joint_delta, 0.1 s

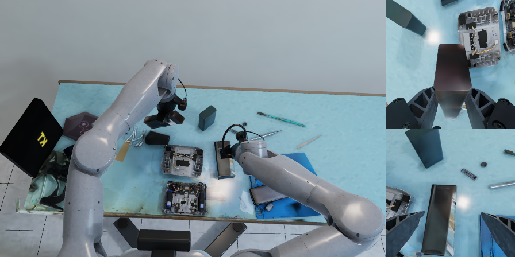R joints 28 -26 -41 -118 133 27 -42, 453 -211 110, 48 9 -87, 15 -99 -2, 82. L joints -12 -85 18 -39 -24 18 -88, 545 42 174, -1 -4 -100, -97 25 0, 29. Camera -42 -47 1185, 48 -1 -88, 3 -100 2

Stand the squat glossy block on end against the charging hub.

R488357522645658594478501 L513545449499443602538471
